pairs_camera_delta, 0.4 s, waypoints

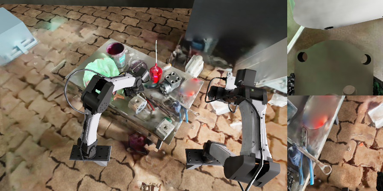R 372 3 778, -2 1 100, 98 22 2, 93. L -74 -32 1034, -16 17 97, 93 -29 21, 79. Camera 876, 1 -53 -85

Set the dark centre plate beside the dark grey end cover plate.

R: position x=+0 y=+0 z=+0 grip=+1 | L: position x=+0 y=-1 z=+0 rotation rx=+0.2 ry=+0.1 rz=+0.3 grip=-36
